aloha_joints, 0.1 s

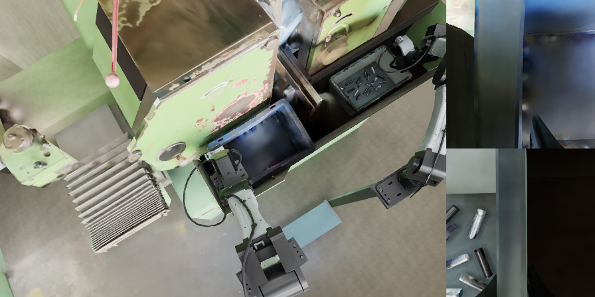R joints -51 172 122 -28 -22 -48, 383 -627 69, 41 8 -91, 1 -100 -9, 12. L joints -7 90 37 -8 -2 -7, 332 213 296, 49 -3 -87, 0 -100 3, 15. Camera 126 230 1274, 27 -5 -96, -52 -85 -10
[-0.128, 1.573, 0.647, -0.135, -0.031, -0.124, 0.15, -0.894, 2.998, 2.129, -0.494, -0.380, -0.844, 0.13]

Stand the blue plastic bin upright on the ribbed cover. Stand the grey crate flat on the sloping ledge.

[-0.128, 1.573, 0.647, -0.135, -0.031, -0.124, 0.00, -0.893, 2.998, 2.132, -0.508, -0.369, -0.846, 0.00]
